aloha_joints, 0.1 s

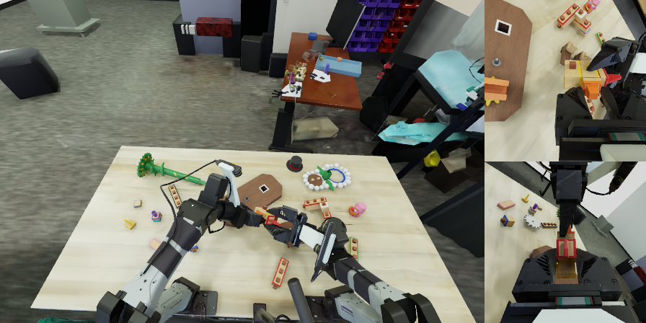R joints 15 64 14 51 -57 -40, 242 -15 193, 31 95 1, 73 -24 64, 31. L joints -22 67 60 -44 41 -1, 238 20 215, 20 -79 -59, -65 -55 52, 31. Camera -58 76 865, 63 1 -78, 4 -100 2
[-0.384, 1.175, 1.044, -0.764, 0.715, -0.013, 0.33, 0.260, 1.124, 0.237, 0.896, -0.997, -0.695, 0.33]

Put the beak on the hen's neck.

[-0.404, 1.181, 1.003, -0.714, 0.697, -0.041, 0.00, 0.278, 1.106, 0.259, 0.967, -1.070, -0.690, 0.00]
